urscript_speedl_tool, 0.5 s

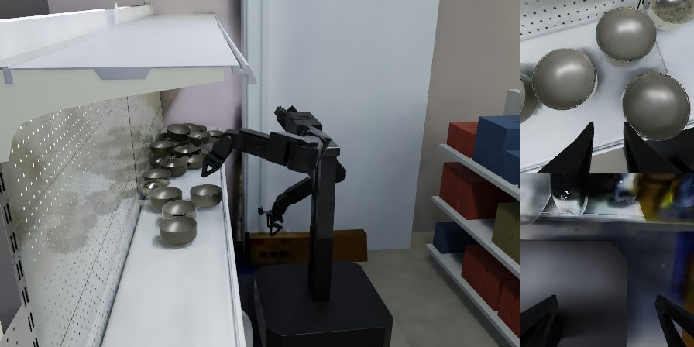R 55 1157 2297, -34 94 -4, -13 -1 99, 99. L -208 624 1712, -55 83 8, 16 1 99, 29. Base. Camera 795, 0 34 94, 100 0 0

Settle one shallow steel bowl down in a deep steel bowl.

speedl(in_tool([0.000, 0.000, 0.000, 0.00, 0.00, 0.00]), a=5) # right
rq_move(2) # right
speedl(in_tool([0.001, 0.011, -0.010, -0.01, 0.04, -0.01]), a=5) # left
rq_move(179) # left
set_base([0.000, 0.000, 0.000])
